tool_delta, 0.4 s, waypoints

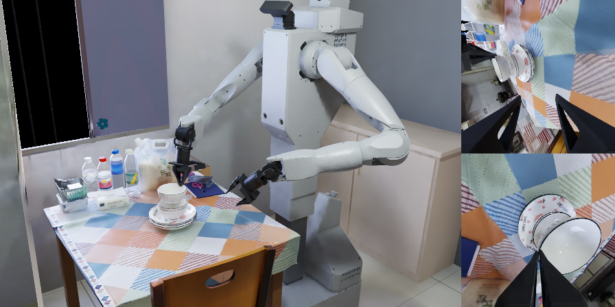R -208 753 1697, -9 98 -18, -52 -21 -83, 4. L 9 759 1570, -70 67 24, 64 74 -22, 59. Base. Camera 911, 0 34 94, 100 0 0

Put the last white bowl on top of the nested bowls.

R494503515499502501496 L500500500500500500501
